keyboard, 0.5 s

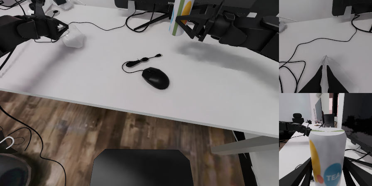R 136 216 407, -91 -4 42, 42 1 91, 53. L -305 313 495, 38 47 80, 90 -1 -43, 7. Base. Camera 388, 1 87 50, 100 -1 0

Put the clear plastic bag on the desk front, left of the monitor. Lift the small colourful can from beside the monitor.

R> a15 r3 s4 q3 x11 L> a4 f4 x7
